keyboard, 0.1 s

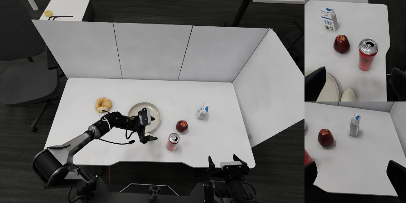R 323 761 177, 0 50 86, 100 -8 4, 100. L 24 766 315, 76 64 10, 11 1 -99, 91. Camera 994, 2 85 52, 100 -2 0

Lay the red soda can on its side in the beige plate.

L> d4 f4 s1 e1 x1
